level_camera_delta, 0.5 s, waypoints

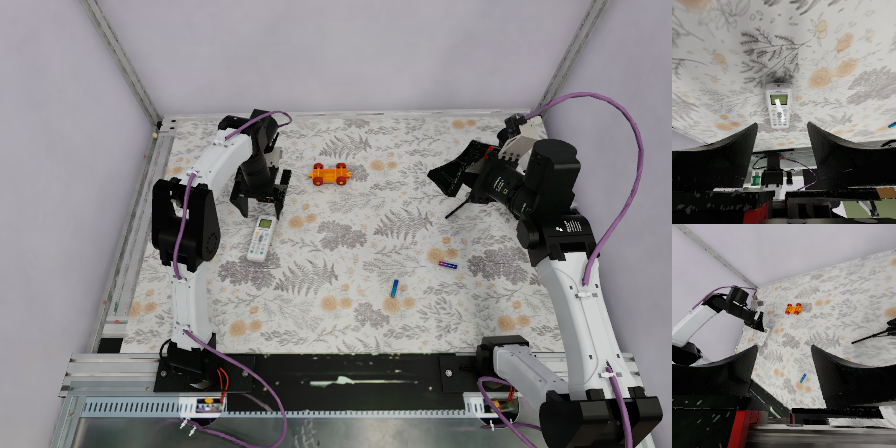R 195 639 476, -51 30 81, 78 55 29, 85. L -204 875 547, 2 100 0, 99 -2 -15, 77. Camera 954, -2 86 50, 100 3 0

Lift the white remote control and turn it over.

L496563497499502502499
